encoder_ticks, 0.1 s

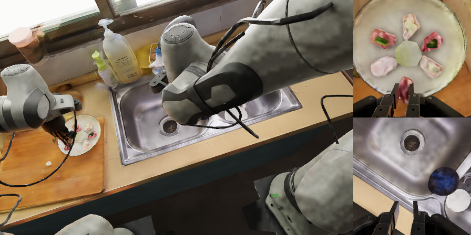R joints 22 -8 12 -152 4 144 -6, 344 -65 139, 0 0 -100, 58 -81 0, 26. L joints 19 9 -9 -142 21 140 30, 415 410 74, -19 15 -97, -60 -80 -1, 19. Camera -4 -2 807, 46 -2 -89, -28 -95 -12
2299,1959,2190,319,2096,3686,1983,26,2268,2151,1947,433,2283,3638,2387,19

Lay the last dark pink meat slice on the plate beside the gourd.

2299,1959,2190,319,2096,3686,1983,26,2267,2164,1945,449,2290,3628,2402,0
